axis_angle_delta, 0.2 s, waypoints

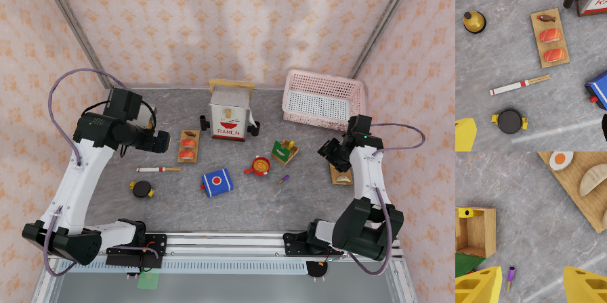R 269 -366 150, 36 3 -93, -63 -72 -27, 47. L 259 237 286, 47 -10 -88, -21 -98 0, 93. Camera -165 -1 939, 50 -1 -86, 0 -100 1

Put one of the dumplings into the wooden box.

right position: 0.0 -2.6 -0.6; rotation: 0.09 0.39 -0.92 15.8; gripper: 4.7
left position: 0.0 0.0 0.0; rotation: 0.37 0.93 0.10 0.1
